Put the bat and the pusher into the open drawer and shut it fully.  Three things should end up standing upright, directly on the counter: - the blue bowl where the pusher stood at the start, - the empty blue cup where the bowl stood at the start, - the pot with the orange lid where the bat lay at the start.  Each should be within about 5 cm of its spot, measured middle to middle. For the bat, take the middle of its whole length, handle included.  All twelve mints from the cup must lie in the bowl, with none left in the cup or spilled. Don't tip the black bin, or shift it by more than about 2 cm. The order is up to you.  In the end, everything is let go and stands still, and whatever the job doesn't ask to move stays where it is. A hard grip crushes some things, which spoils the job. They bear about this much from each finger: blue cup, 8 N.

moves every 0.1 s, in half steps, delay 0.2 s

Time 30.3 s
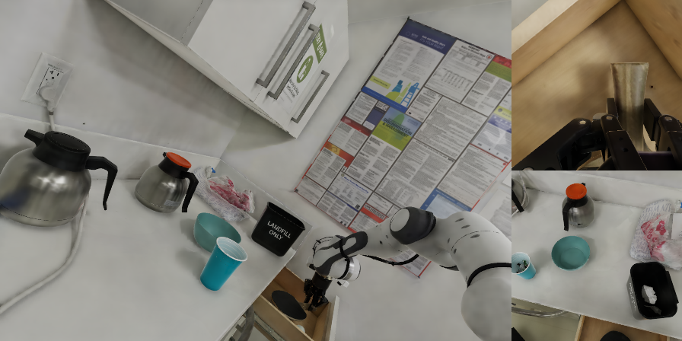C508 R653637527518598508549498413029e641501429

R499522518504508499490
R500510514504508499490
R499502510502506500490
R501500508502506500490
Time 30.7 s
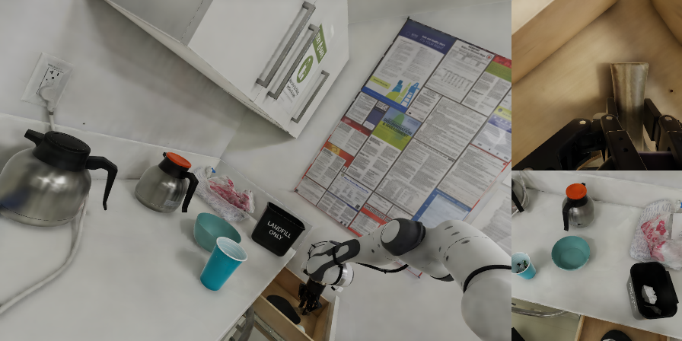C508 R652644529518598509548499412029e640510429

R501500506502506500490
R501502504
hold
hold
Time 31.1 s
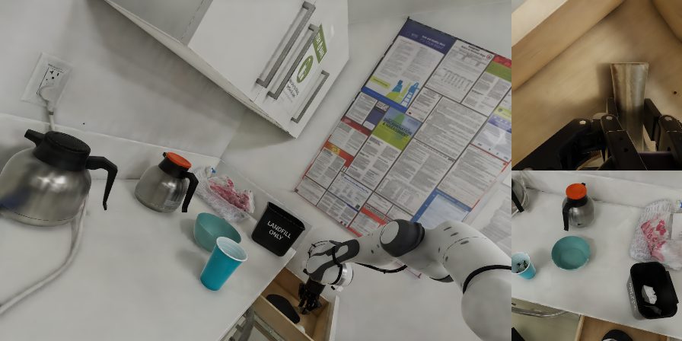C508 R652644530518598509547500412029e640510429

hold
hold
hold
hold
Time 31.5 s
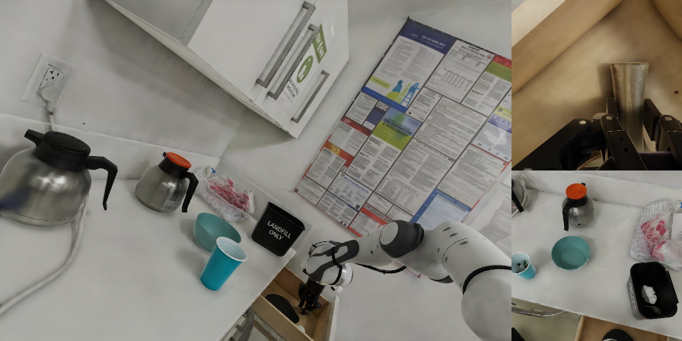C508 R652645530518598509546500411029e640511429

hold
R500498500500500498520
R500498500500500498520
R502498500500500498520
R504500497500500500511
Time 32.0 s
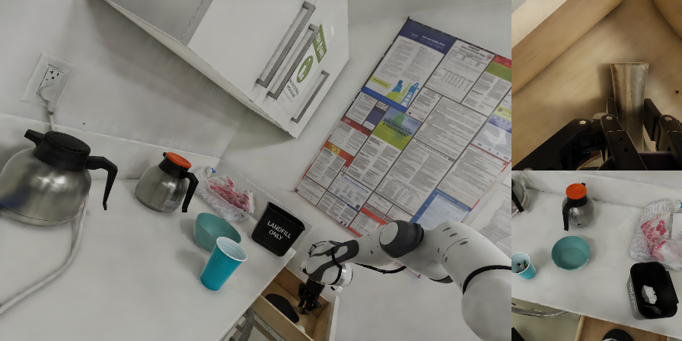C508 R651645530518598509546500411033e640511429

R504502497
R505502495
R503502495
R503502495
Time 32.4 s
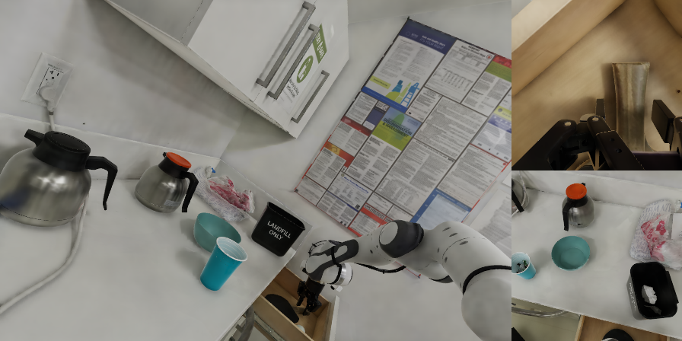C508 R651644530518598510546500411048e640511429

R501502496
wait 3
R498488498
R496476499
R491442493
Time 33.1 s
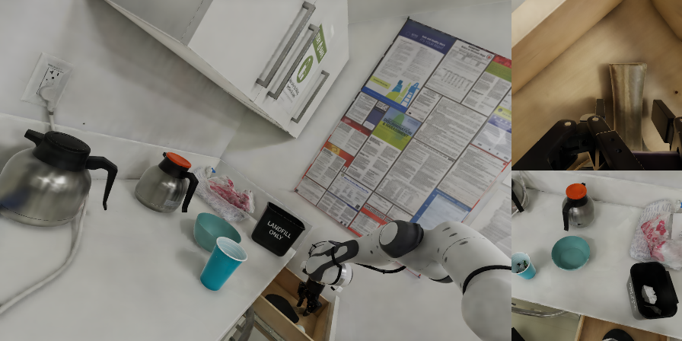C508 R652644530518598509546500411048e640509429

R484412490
R484380476499508508500
R484360462498516514500
R496352430498528529500
R510350402496538541500
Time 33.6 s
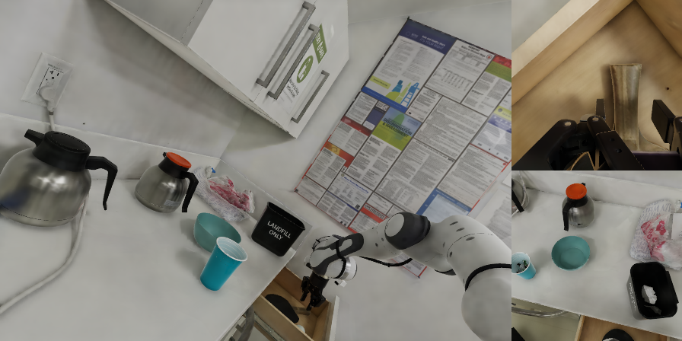C508 R651635530518598510544501410048e641502429

R524358369496542545500
R531366352497544547500
R533384338498540545500
R532398332500538542500
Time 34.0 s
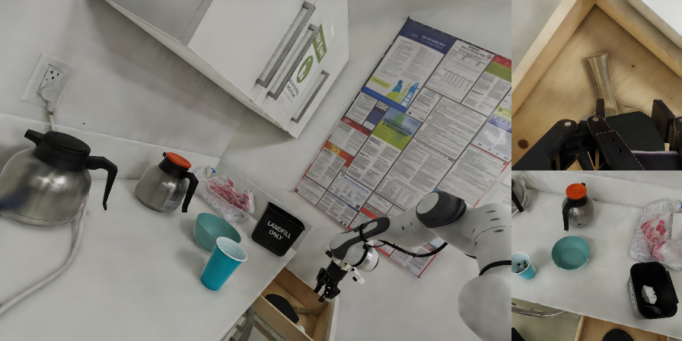C508 R655616521502600507523506403048e649481423

R537428337502536540500
R544454346504536540500
R550486372503532536500
R553510393505528532500
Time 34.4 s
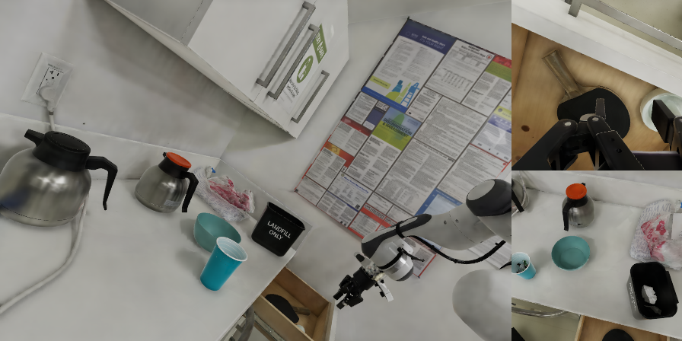C508 R662604500481598507498506400048e664463410

R546522425506522525500
R535526448507518519500
R519520475506512513500
R507516491507506509500
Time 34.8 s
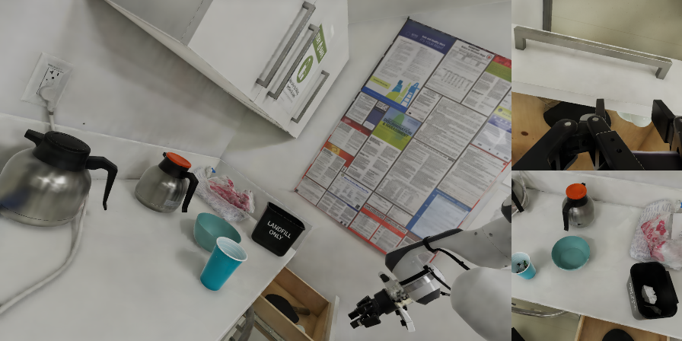C508 R673606482465593511478503403048e677459400

R497506505507502505500
R493500509507498503500
R494496511506498501500
R495496511508496501500
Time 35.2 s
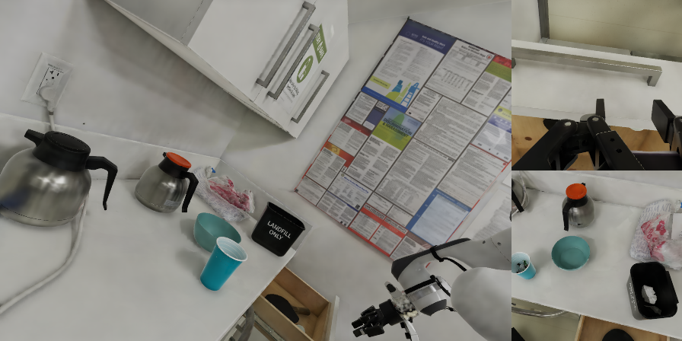C508 R675609479462592512474502404048e681460398

R495496511506496501500
R497496510506496501500
R499498508506498501500
R501500506
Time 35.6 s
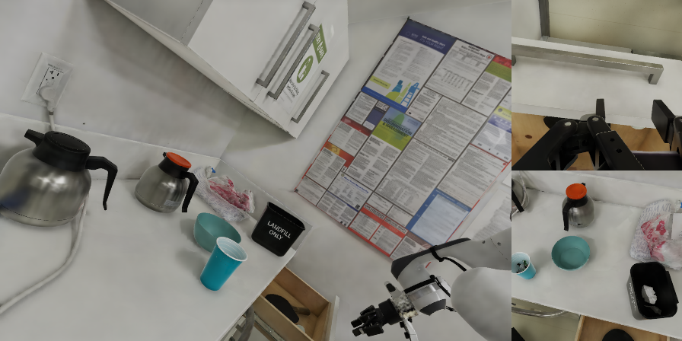C508 R674609480462592513474503403048e681460398

R500500502
hold
hold
hold
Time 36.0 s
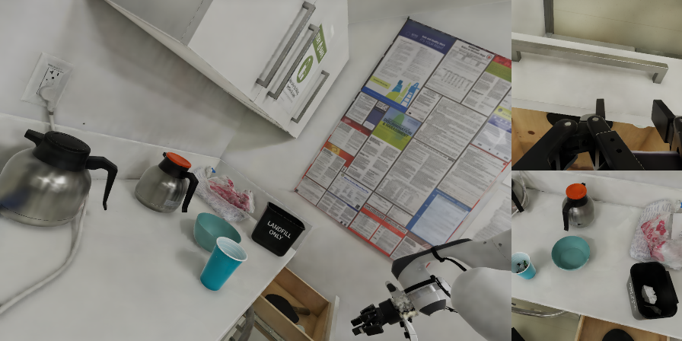C508 R674608481461591515475505403048e682460398

hold
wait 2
R502514498500502500460
R504526497498504502460
R509566495499508508460
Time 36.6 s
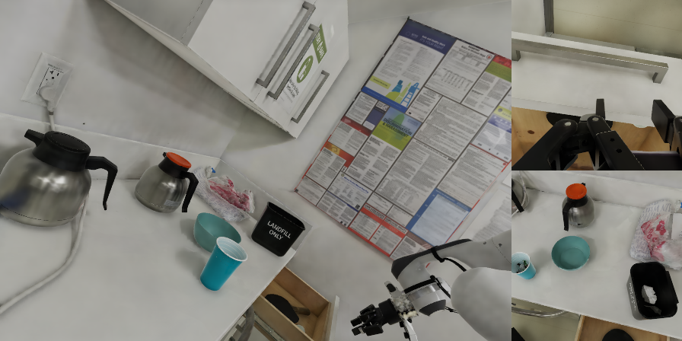C508 R674608481461591515475505403047e683461398

R517602493500510514466
R524632497501514518477
R529652504501516522487
R524644513501516522500
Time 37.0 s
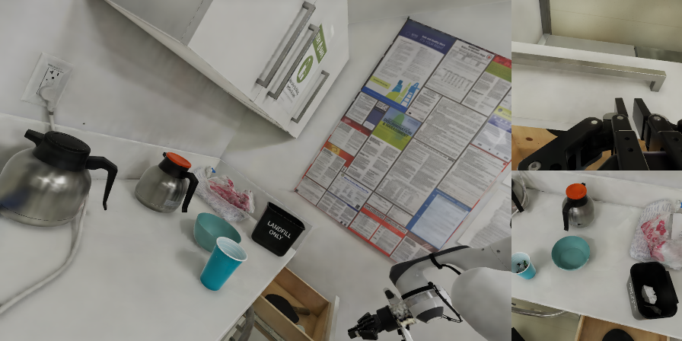C508 R674616478459590516471503404009e686466399

R517630520503514520500
R500596528504510514500
R485566535503508510500
R473536538503504506500
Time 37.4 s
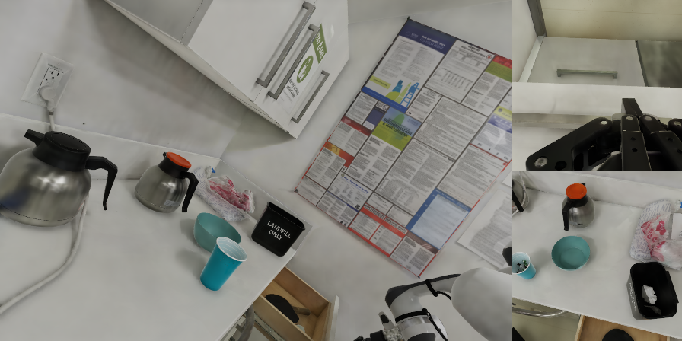C508 R677637476451585519463499407000e696484401

R467518537
R468510533
R470508529
R467508525
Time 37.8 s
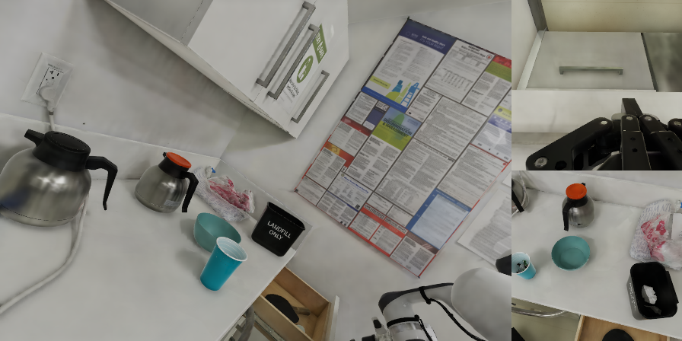C508 R673641479449583521462500408000e698491402

R467510525
R450508529
R430506536
R396504549
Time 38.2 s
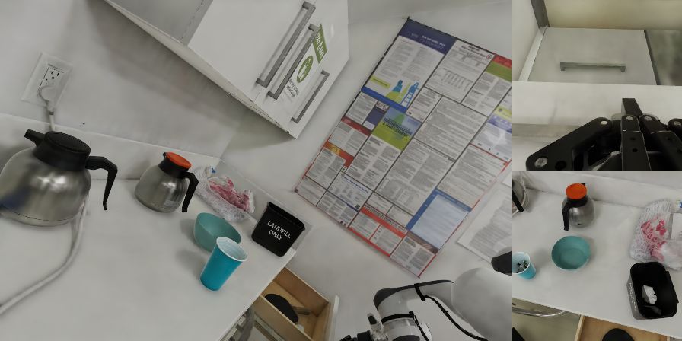C508 R669641481450584522462501407000e696492404

R367502562
R343500571
R331500575
R327500577
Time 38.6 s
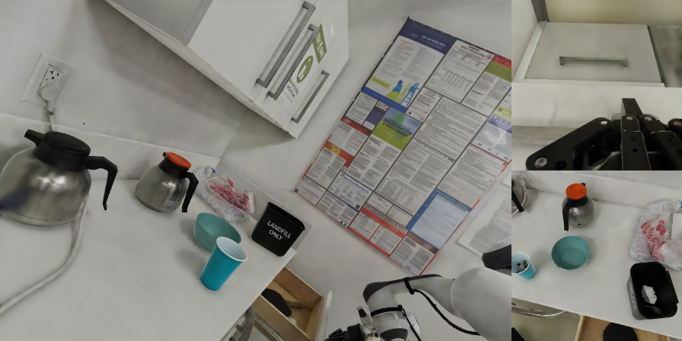C508 R659642486451584522462502408000e692493408

R329500577
R333500575
R337500574
R348500570
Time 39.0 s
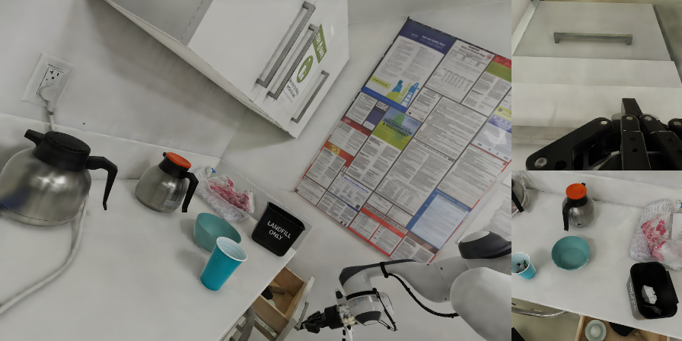C508 R633642497450584521463501407000e679497418

R358500567
R381500558
R400502551
R427502543
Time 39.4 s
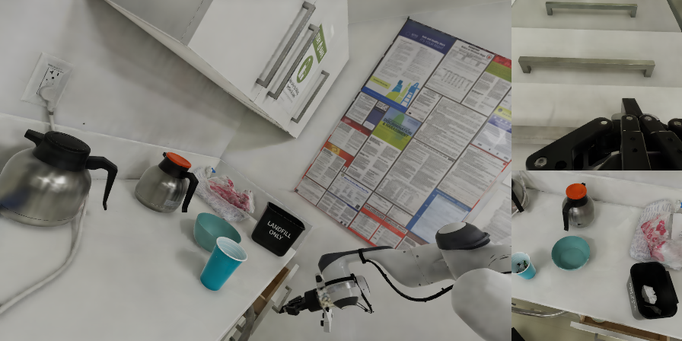C508 R615642503450584521463501407000e669499423

R445504536
R456504533
R462504530
R464504527
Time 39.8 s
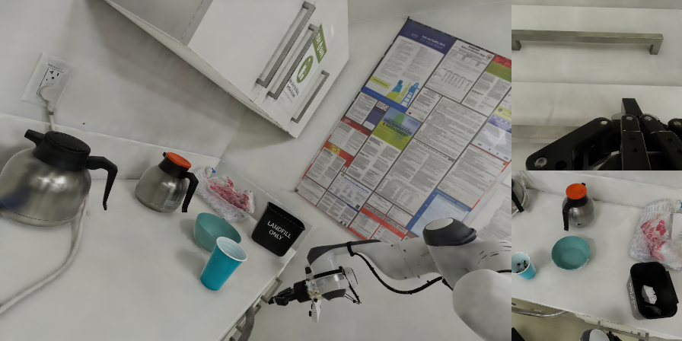C508 R604642508449584521463501407000e661502426

R464504527
R469502525
R475502522
R481502519
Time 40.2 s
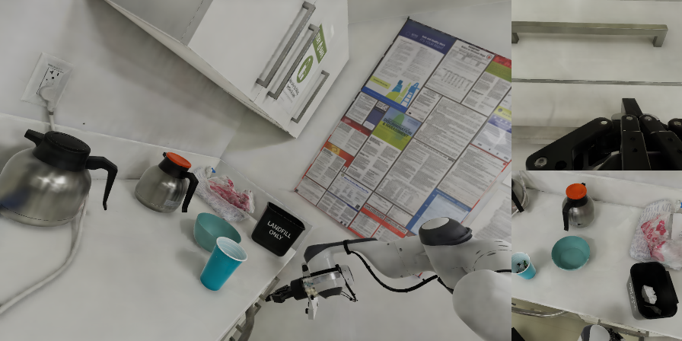C508 R602642509449583521462501407000e659503427

R486502516
R486502516
R486502514
R485500510
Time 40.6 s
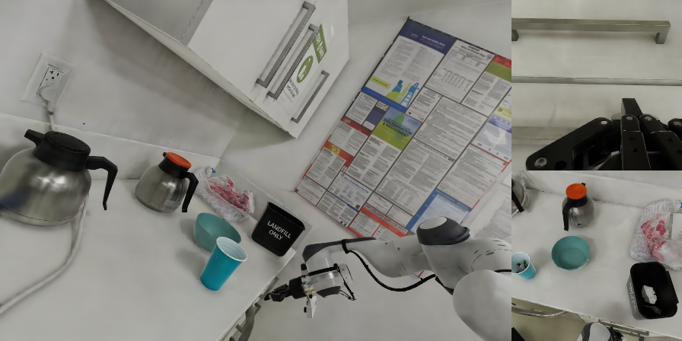C508 R601642510450584522461501408000e658503427

R487498506
R486494504
R486494504
R486494504
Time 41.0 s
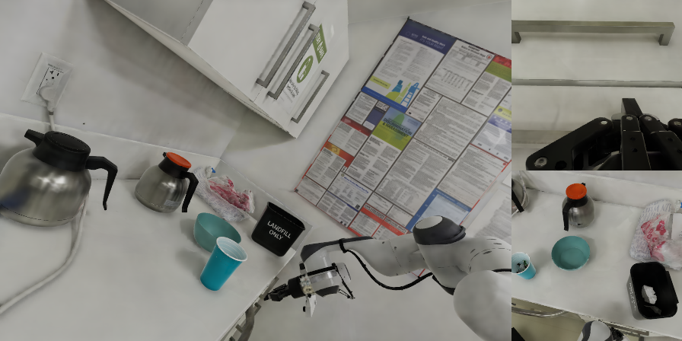C508 R601643511451584521461500408000e656504427

R486494504
R486494504
R486492502
R488492502
R488492502
R488492502
R500492498
R513490492
R537482478
R563476463500498500500
R570450437502492498500
R570428411501486494500
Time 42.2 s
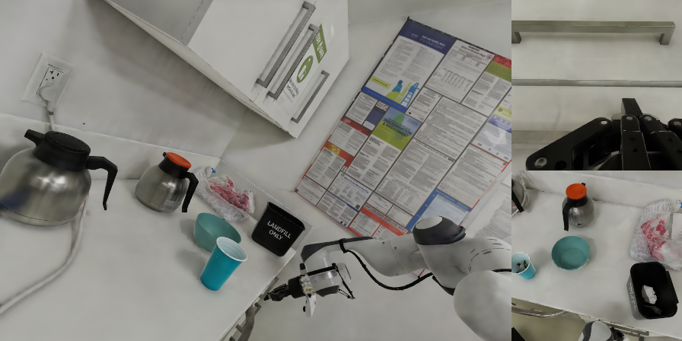C508 R602642512450584522460500408000e658502427

R544394385503478490500
R521368366506472485500
R497350353507468481500
R484342345507468477500
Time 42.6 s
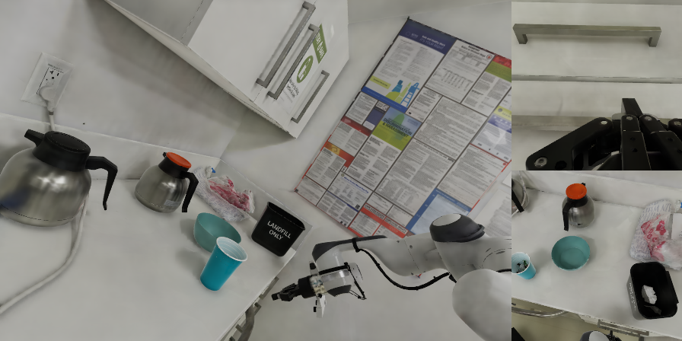C508 R606634506449584521463501407001e663494424

R475344342506466473500
R473350344506464471500
R466360349508464469540
R457370357509462466540
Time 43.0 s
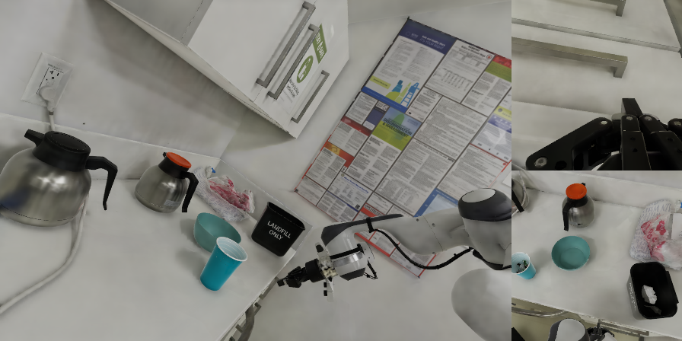C508 R597611493450585517478506403000e661472417

R436390368511456462540
R422408378510452458531
R406430394512448456521
R401446413514446456511
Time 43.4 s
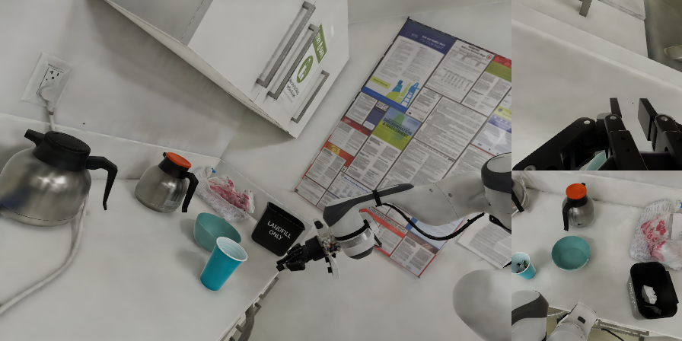C508 R580592478457590512500513401028e648452405

R399460430516446457500
R399470446516446459500
R412482462515450463500
R422490477511456466500
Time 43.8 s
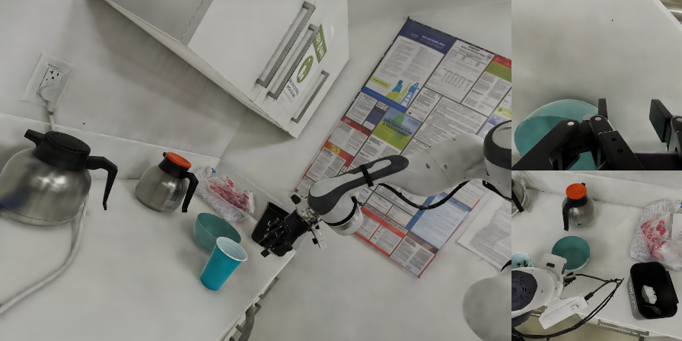C508 R553581463474596509536518409044e625443394

R446498490510464470500
R461506498508470475500
R485514506505478481500
R501522510504486485500
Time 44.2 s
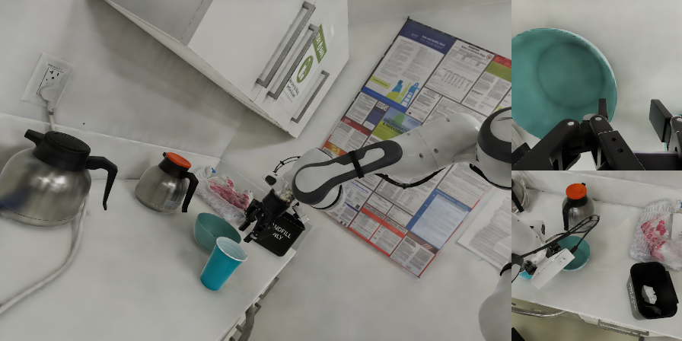C508 R537577458484598510556518419044e616443389

R520524513500492488500
R530524514501496490500
R536522513499498492500
R536520511499500494500
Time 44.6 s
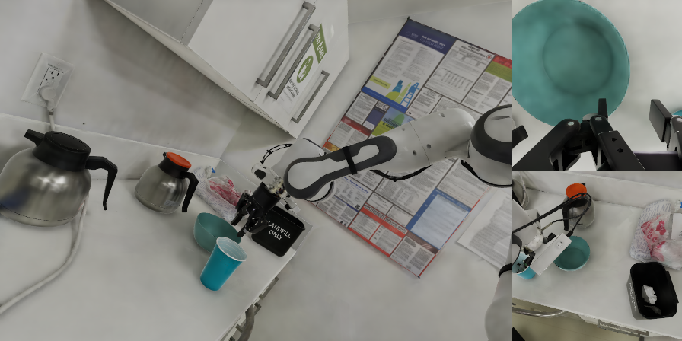C508 R531577458488599511563517424044e612444389

R538520509
R538520509
R533518507
R525512503
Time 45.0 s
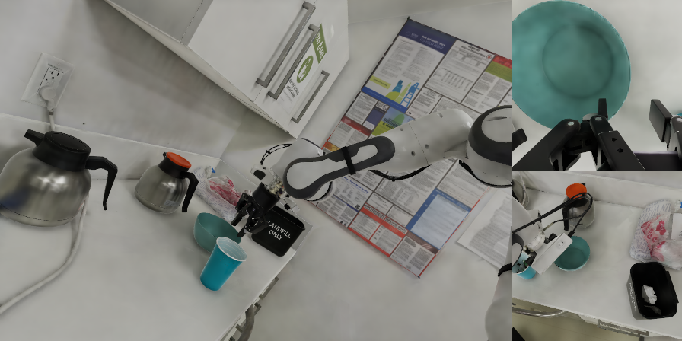C508 R532577459489599511563516424044e612445390

R514506498
R507500495
R501498494
R499496496
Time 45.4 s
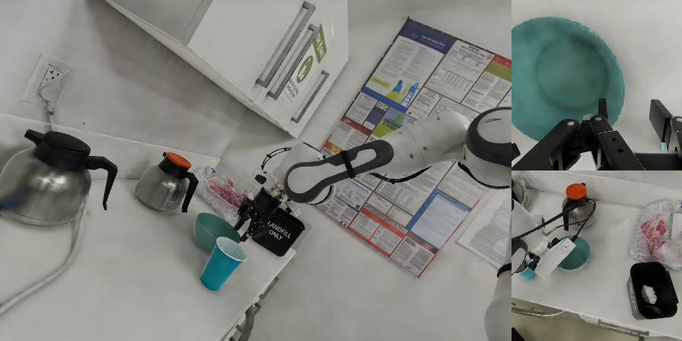C508 R536580460491599511563514424044e612445391

R499496496
R497494496
R500494498
R500494498
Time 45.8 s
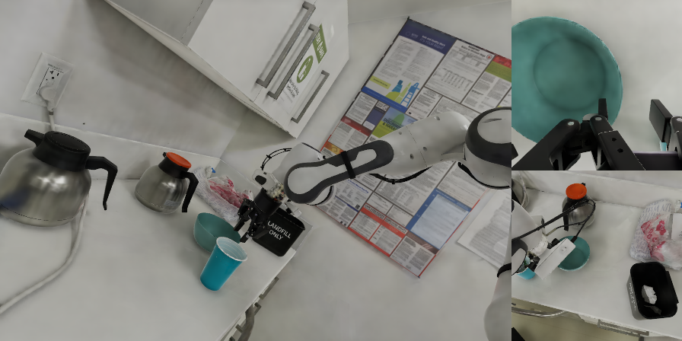C508 R536580459491599511563514424044e612445391

R502496500
hold
hold
hold
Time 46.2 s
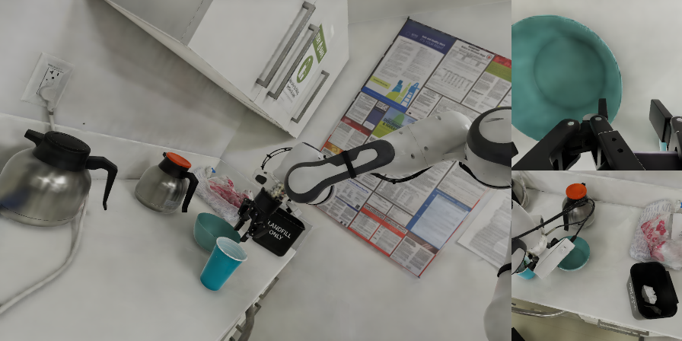C508 R536579459491599511563514424044e612445391

hold
hold
hold
R496510503
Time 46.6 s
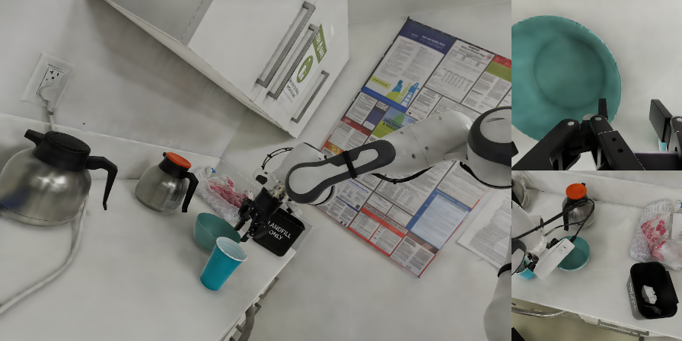C508 R536579459491599511564514424044e612445391

R497522505
R493548507
R492574511
R490586516
R488588518
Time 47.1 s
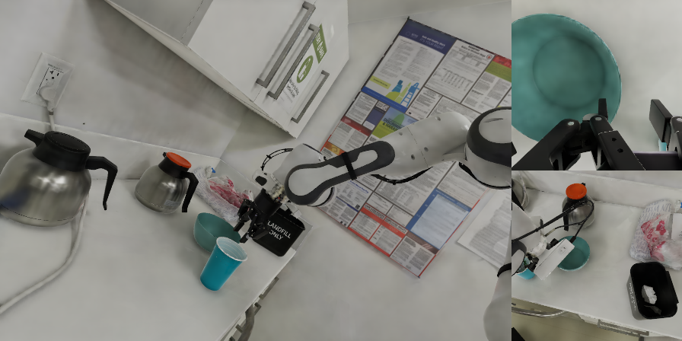C508 R536582459490599511564515425044e612446392

R485570520
R481552521
R481532519
R482520517
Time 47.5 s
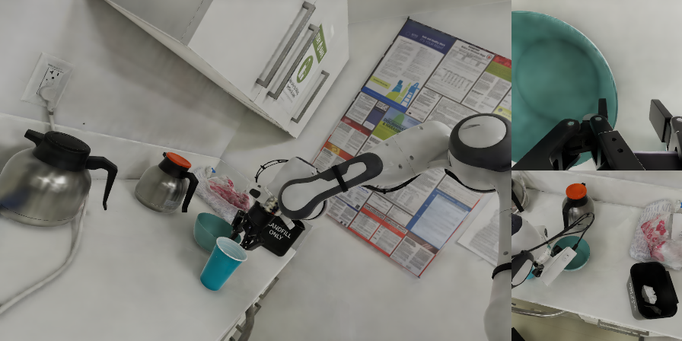C508 R537591459490599510565514425044e610450396

R486514516504506497500
R488512516504506497500
R488512514502506498500
R490512512
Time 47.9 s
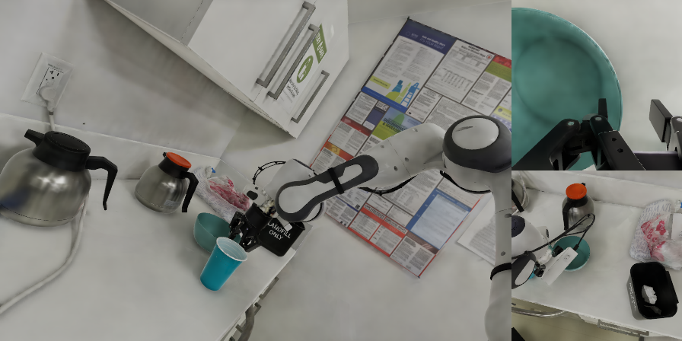C508 R536593459490599510565515425044e608452398

R493510507500502498460
R499508504500500498460
R500502502500500498460
R502498500500500500470
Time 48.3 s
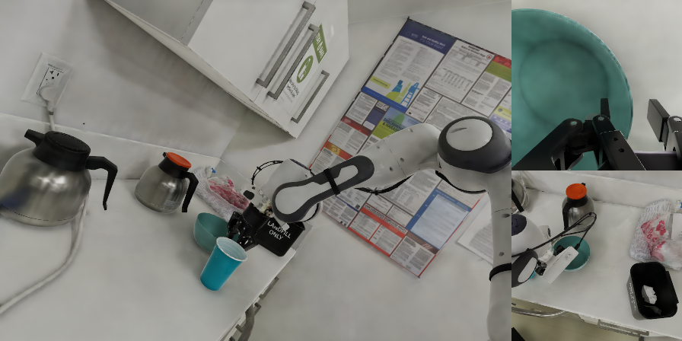C508 R534595461490599511564515424036e607454398

R504496499500500500481
R504496497500500500491
R505498495
R505498493
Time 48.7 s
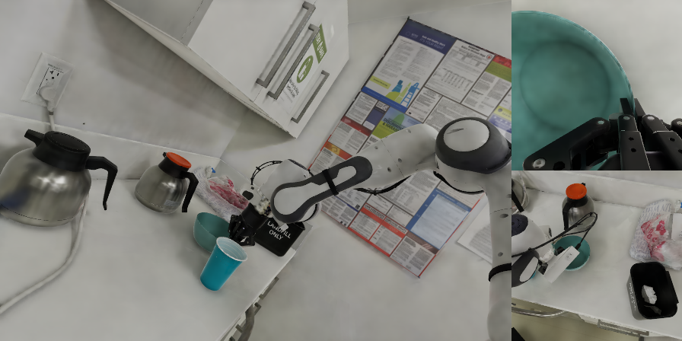C508 R534595462490599512564515424005e606454398

R505498493
R505500493
R505498493
R505500493
R505500493
R507490493
R509480495
R512464496
R514448500
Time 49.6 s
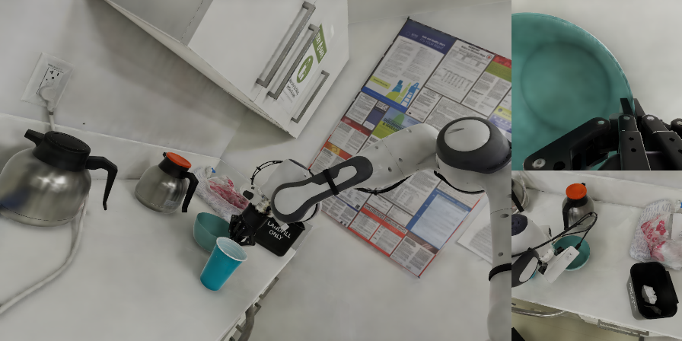C508 R534595461490599512564515424004e607454398

R511446505
R507450505
R503464504
R500478500
